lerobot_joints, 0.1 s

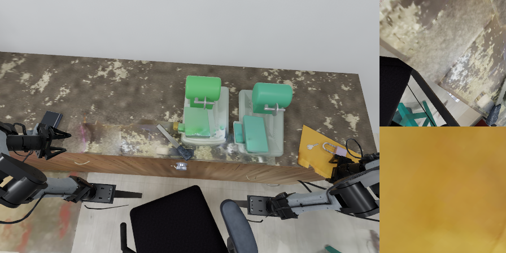R joints -61 107 63 -45 -6 45, 171 -673 14, 10 2 -99, -96 28 -9, 83. L joints 53 87 64 -88 34 5, 183 485 151, 26 -58 -77, 73 -41 55, 70. Camera 5 -41 950, 34 2 -94, 7 -100 0
{"right_j1.pos": -61.0, "right_j2.pos": 106.5, "right_j3.pos": 63.4, "right_j4.pos": -45.2, "right_j5.pos": -5.5, "right_j6.pos": 45.4, "right_grip.pos": 85, "left_j1.pos": 52.6, "left_j2.pos": 87.2, "left_j3.pos": 64.3, "left_j4.pos": -88.2, "left_j5.pos": 34.0, "left_j6.pos": 5.2, "left_grip.pos": 72}

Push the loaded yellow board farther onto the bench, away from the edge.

{"right_j1.pos": -59.1, "right_j2.pos": 108.5, "right_j3.pos": 66.0, "right_j4.pos": -46.2, "right_j5.pos": -2.2, "right_j6.pos": 48.2, "right_grip.pos": 86, "left_j1.pos": 52.6, "left_j2.pos": 87.2, "left_j3.pos": 64.3, "left_j4.pos": -88.2, "left_j5.pos": 34.0, "left_j6.pos": 5.2, "left_grip.pos": 72}
